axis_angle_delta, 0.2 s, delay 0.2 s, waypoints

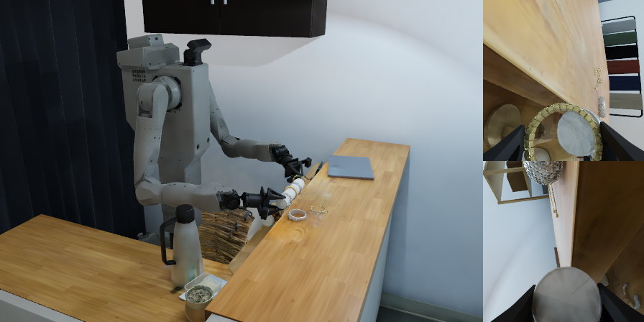R 636 -315 210, 87 48 -14, -18 3 -98, 49. L 651 -56 213, 66 -67 -33, 11 -35 93, 61. Base. Head 0 40. Camera 1034 -1834 960, -33 88 -34, 94 35 0

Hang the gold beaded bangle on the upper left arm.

right position: 0.0 0.0 0.0; rotation: -0.03 -0.13 -0.99 0.6; gripper: 4.5
left position: 0.8 -1.4 0.7; rotation: -0.84 0.54 0.08 2.9; gripper: 5.7
base: 0.0 0.0 0.0
